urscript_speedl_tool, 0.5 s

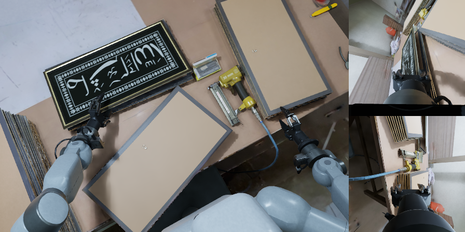R 443 1271 313, -30 52 80, -19 -85 49, 80. L -270 1236 363, 24 46 86, 24 83 -51, 78. Camera 1363, 0 97 23, 100 0 0

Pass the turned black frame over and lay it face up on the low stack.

speedl(in_tool([-0.001, -0.001, 0.027, 0.03, 0.01, 0.00]), a=5) # right
rq_move(28) # right
speedl(in_tool([-0.014, 0.052, 0.026, -0.31, 0.00, -0.22]), a=5) # left
rq_move(0) # left
